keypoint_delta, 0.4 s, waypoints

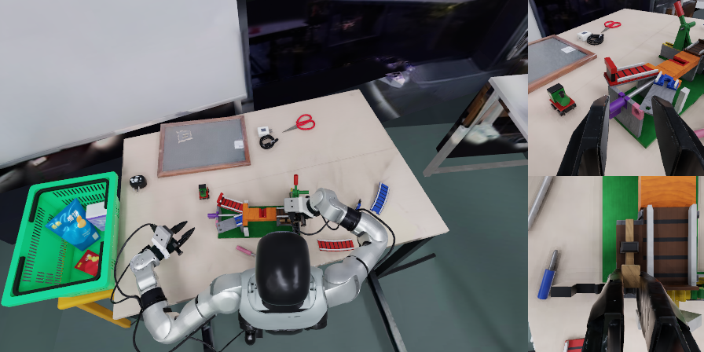R 78 993 416, -49 87 -1, -1 0 100, 11. L -262 920 361, 65 17 74, 76 0 -66, 29. Camera 1095, -2 86 51, 100 2 0

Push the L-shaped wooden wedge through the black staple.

R498500500501500486500499516 L500500500503500497496500503
